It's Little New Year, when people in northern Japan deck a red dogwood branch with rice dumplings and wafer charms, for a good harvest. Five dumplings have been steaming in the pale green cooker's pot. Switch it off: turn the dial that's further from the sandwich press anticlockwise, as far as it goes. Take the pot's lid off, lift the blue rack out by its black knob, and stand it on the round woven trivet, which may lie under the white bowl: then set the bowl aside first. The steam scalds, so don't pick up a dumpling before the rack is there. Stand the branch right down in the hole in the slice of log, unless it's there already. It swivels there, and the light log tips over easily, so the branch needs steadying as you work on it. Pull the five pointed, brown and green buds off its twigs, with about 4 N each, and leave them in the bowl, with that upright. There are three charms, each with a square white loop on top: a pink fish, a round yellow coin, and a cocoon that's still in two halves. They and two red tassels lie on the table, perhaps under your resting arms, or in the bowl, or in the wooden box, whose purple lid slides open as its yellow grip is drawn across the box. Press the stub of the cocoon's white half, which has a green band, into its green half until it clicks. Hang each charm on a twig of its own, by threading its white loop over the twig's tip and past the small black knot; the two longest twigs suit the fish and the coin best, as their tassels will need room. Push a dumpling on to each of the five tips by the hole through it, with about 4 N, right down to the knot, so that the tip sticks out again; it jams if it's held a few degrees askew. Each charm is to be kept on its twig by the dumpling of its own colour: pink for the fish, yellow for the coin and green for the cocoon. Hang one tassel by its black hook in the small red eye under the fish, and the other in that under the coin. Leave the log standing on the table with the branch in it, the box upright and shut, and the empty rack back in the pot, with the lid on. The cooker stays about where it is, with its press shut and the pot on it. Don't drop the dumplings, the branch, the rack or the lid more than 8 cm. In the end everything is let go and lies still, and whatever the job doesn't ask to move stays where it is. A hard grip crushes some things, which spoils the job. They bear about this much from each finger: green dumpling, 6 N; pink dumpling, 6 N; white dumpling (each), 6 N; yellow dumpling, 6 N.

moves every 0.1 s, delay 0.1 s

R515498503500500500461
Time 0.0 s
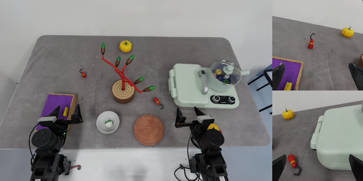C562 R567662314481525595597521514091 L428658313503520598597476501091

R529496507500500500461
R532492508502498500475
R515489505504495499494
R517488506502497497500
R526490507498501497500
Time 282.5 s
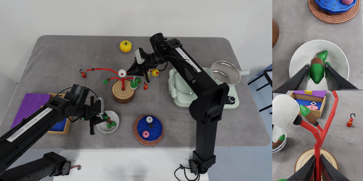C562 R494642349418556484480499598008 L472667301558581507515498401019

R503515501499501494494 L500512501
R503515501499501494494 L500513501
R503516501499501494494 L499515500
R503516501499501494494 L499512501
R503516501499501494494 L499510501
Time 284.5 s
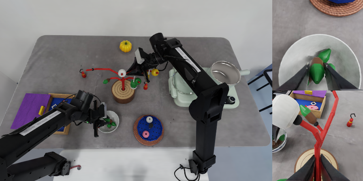C562 R494642349419556484480499598008 L473677301557582508516499401019

R503516501499501494494
R503516501499501494494 L500500500500500500516
R503516501499501494494 L500500500500500500516
R503516501499501494494 L500500500500500500510
R503516501499501494494
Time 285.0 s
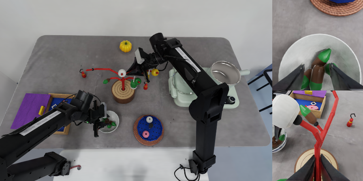C562 R494642349419556484480499598008 L473677301557582508516499401034

R503516501499501494494
R503516501499501494493
R503516501499501494494 L498486500
R503516501499501494494 L496471500
R503517501499501494494 L496462504
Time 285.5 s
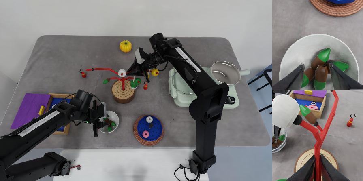C562 R494642349419556484480499598008 L473676301557582508516499401034

R503517501499501494494 L495463505
R503516501499501494494 L495463515501487502500
R503516501499501494494 L496462524505474503500
R503516501499501494493 L496464531507464501500
R503516501499501494494 L495467534508460497500
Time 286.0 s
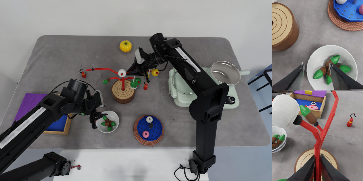C562 R494642349419556484480499598008 L471657309551582524536505407034

R503516501499501494493 L495467535509459491500
R503516501499501494494 L496465536511459486500
R503516501499501494494 L497463539512460482500
R503516501499501494494 L497463541512461479500
R503516501499501494494 L500479537508475485500
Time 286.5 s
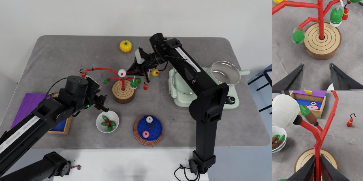C562 R494642349419556484480499598008 L469643324536569563584505446034

R503516501499501494494 L505493533505488492500
R503516501499501494494 L508505528502496497500
R503516501499501494494 L510508527503498498500
R503516501499501494493 L507502518503499498500
R503516501499501494494 L503496509503499499500
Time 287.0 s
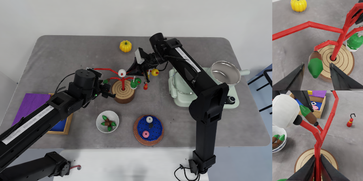C562 R494642349418556484480499598008 L471644337531564571592499460034

R503516501499501494494 L501494504
R503516501499501494494 L500495503
R503516501499501494494 L501495503
R503516501499501494494 L501495503
R503516501499501494494 L501494503
R503516501499501494494 L501495503
R503517501499501494493 L501495503
R503517501499501494493 L501495503
R503516501499501494494 L501495503
R503516501499501494494 L501495503
R503516501499501494494 L500496502
R503516501499502494494 L500498501
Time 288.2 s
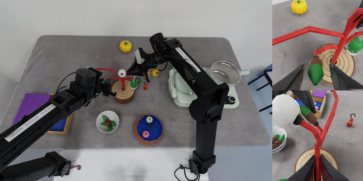C562 R494642349418556484480499598008 L472644338531562572592499461034

R503516501499501494494
R503516502499501494494
R503516501499501494494
R503516501499501494494
R503516501499501494493
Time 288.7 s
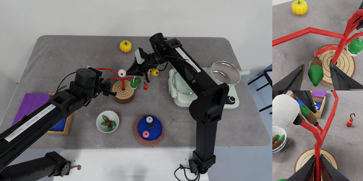C562 R494642349418556484481499598008 L472643338531562572592499461034

R503516501499501494494 L500499500500500500494
R503516501499501494494 L500499500500500500494
R503516501499501494494 L500499500500500500488
R503516501499501494494 L500500500500500500488
R503516501499501494494 L500500500500500500488
R503516501499501494494 L500500500500501500489
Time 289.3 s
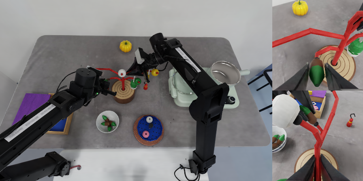C562 R494642349418556484481499598008 L472643338531562572592500461020

R503516501499501494494 L500500500500501500494
R503516501499501494493 L500500500500501500494
R503516501499501494494 L500500500500500499494
R503516501499501494494 L500500500500500499504
R503516501499501494494
R503516501499501494494
R503516501499501494494
R503516501499501494494
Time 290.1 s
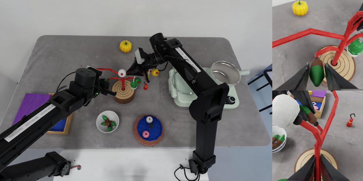C562 R494642349418556484481499598008 L472643338531562572592499461020

R503517501499501494494
R503517501499501494494
R503516501499501494494 L497495494
R503516501499501494493 L494490487
R503516501499501494493 L493487483
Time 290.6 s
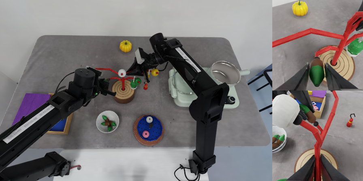C562 R494642349418556484481499598008 L471643338531561573592499461020

R503516501499501494494 L493487483
R503516501499501494493 L493488483
R503516501499501494494 L493487482
R503516501499501494494 L494496477498503503500
R503516501499501494494 L495505473496506505500
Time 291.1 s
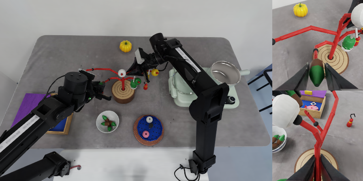C562 R494642349418555484480499598008 L468635329533560573592498460020

R503516501499501494493 L500520471494511508500
R503516501499501494494 L504530470492516510500
R503516501499501494494 L505532472491519510500
R503516501499501494494 L505529474492520509500
R503517501499501494493 L505527474493520509500
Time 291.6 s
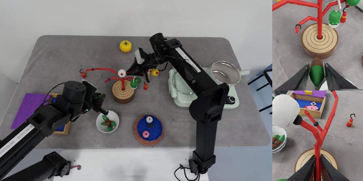C562 R494642349418555484480499598008 L469644318539570560582503443020

R503516501499501494493 L504527474493520508500
R503516501499501494493 L504528473492521507500
R503516501499501494494 L505529472492521506500
R503516501499501494494 L505531471492521505500
R503516501499501494494 L505532472493520504500
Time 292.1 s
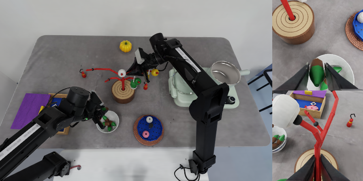C562 R494642349418555484480499598008 L471656307547579539561502421020

R503516502499501494494 L503521481495514503500
R503516501499501494493 L503520488498507502500
R503516501499501494494 L503521491499503501500
R503516501499501494494 L502523492
R503516501499501494494 L501513497
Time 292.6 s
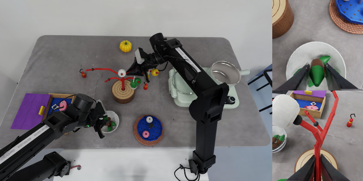C562 R494642349418555484480499598008 L473667300550582527549500413020

R503516501499501494494 L501511498
R503516501499501494494 L501512498
R503517501499501494494 L500514498
R503517501499501494494 L500511499
R503516501499501494493 L500510499
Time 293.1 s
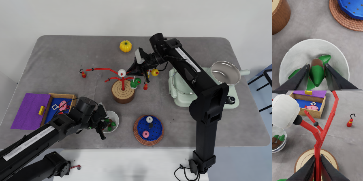C562 R494642349418555484480499598008 L474672300550582527548500413020

R503516501499501494493 L500509498
R503516501499501494494 L500510498
R503516501499501494494 L500509498
R503516501499501494493 L499507498
R503516501499501494494 L499503497
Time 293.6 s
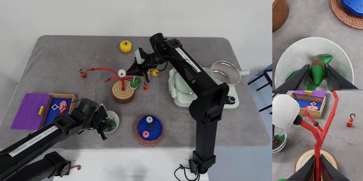C562 R494642349418555484480499598008 L474676300550582528549500413020

R503516501499501494494 L499502497
R503516501499501494494 L499502497
R503516501499501494494 L499503497
R503516501499501494494 L499503497
R503516501499501494494 L499502497
R503517501499501494494 L498503497
R503517501499501494494 L498503497
R503516501499501494494 L498503497
R503516501499501494494 L498503497
R503516501499501494494 L498503497
R503516501499501494494 L499502497
R503516501499501494494 L499502498
R503516501499501494494
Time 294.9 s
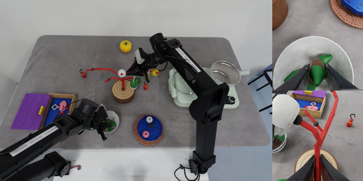C562 R494642349418555484480499598008 L474676300550582527549500413020

R504516501499501494494
R503516501499501494494
R503516501499501494494 L499500499500500500526
R503517501499501494493 L500500499500500500526
R503517501499501494494 L500500499500500500517
R503516501499501494494
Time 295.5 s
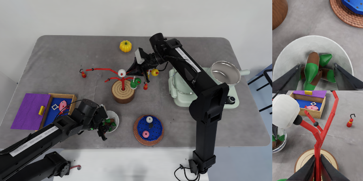C562 R494642349418555484480499598008 L474677300550582527549499413044

R503516501499501494494
R503516501499501494494
R503516501499501494494
R503516501499501494494 L498484499
R503516501499501494494 L496468498
R504516501499501494494 L487465503498495500500
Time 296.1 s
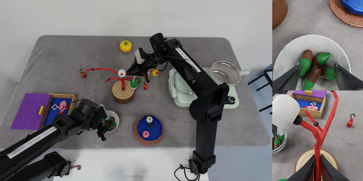C562 R494642349418555484480499598008 L474675299549583527548499413045

R503516501499501494494 L476474505495491501500
R503516501499501494494 L463492508488476501500
R503516501499501494494 L456503511484463501500
R504517501499501494494 L454508513482455501500
R504517501499501494494 L455507515483452501500
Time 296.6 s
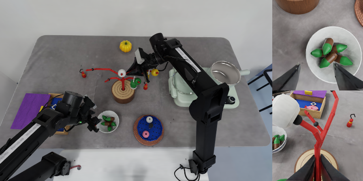C562 R494642349418555484480499598008 L459667304538587531576490436045

R503516502499501494494 L457506514484451500500
R503516501499501494494 L459506513485450500500
R503516501499501494494 L461506513487450500500
R503516501500501494494 L461506513488449501500
R503516501500501494494 L460506513490448501500
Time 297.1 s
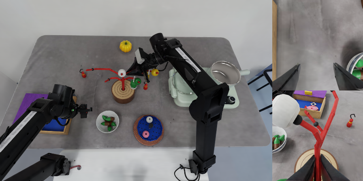C562 R494642349418555484480499598008 L439671311513595527598483511045

R503516501499501494494 L459506512491448502500
R503516502499501494494 L458506512492448502500
R503516502499501494494 L457506513492448503500
R503516501499501494494 L454507513493448504500
R503516501499501494494 L452508513494448505500
